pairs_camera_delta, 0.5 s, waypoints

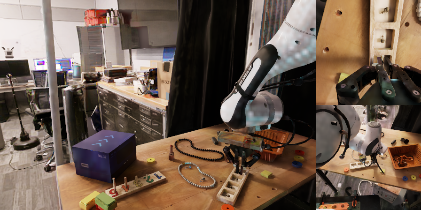R 310 249 788, 3 97 25, -82 -12 56, 6. Camera 466, -3 -97 -25

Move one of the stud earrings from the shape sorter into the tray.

position x=+4 y=-56 z=-9 rotation rx=-0.1 ry=+0.0 rz=-0.5 grip=-6
